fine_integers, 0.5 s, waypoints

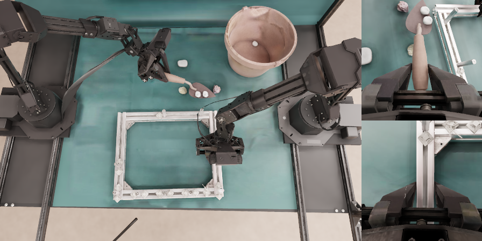R -166 -138 22, -52 -2 -85, -4 100 0, 30. L 123 41 88, -34 -63 -69, -94 20 28, 26. Camera -302 -6 895, 31 -1 -95, 2 -100 1
-16587,-13805,2236,548,-25908,137,2999,12290,4117,8790,15860,-17490,3312,2591

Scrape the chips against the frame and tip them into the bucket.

-16608,-13796,2236,565,-25893,144,0,12657,4233,8997,15792,-17605,3195,1553
